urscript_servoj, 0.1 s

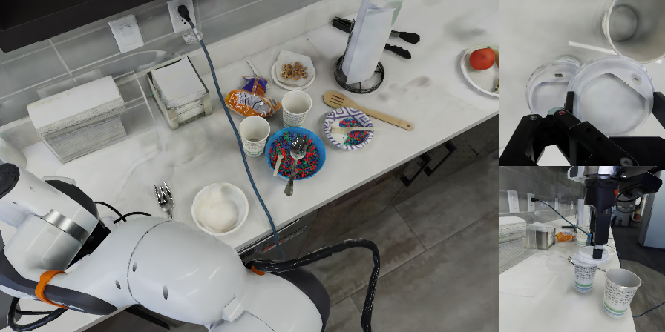R joints 5 27 50 -103 -23 119 24, 414 477 161, -3 -1 -100, -63 78 1, 78. Camera 169 91 1052, 45 0 -89, -1 -100 0
servoj([0.0874, 0.4655, 0.8721, -1.7951, -0.3968, 2.0690, 0.4170])
rq_move(31)

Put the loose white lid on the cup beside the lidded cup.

servoj([0.0802, 0.4115, 0.8958, -1.8699, -0.3878, 2.1225, 0.4355])
rq_move(141)
